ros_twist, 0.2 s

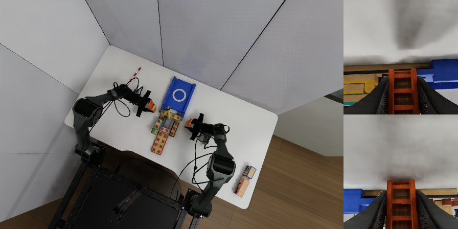R 368 -104 28, -3 70 -71, -100 -3 1, 31. L 366 131 49, 6 -70 -72, 100 4 4, 31. Camera 153 -96 1151, 20 10 -97, 42 -91 0

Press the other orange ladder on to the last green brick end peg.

right_twist: {linear: {x: 0.000, y: 0.000, z: 0.000}, angular: {x: 0.00, y: 0.00, z: 0.00}}
right_gripper: {position: 0.000}
left_twist: {linear: {x: 0.000, y: 0.000, z: 0.000}, angular: {x: 0.00, y: 0.00, z: 0.00}}
left_gripper: {position: 0.000}
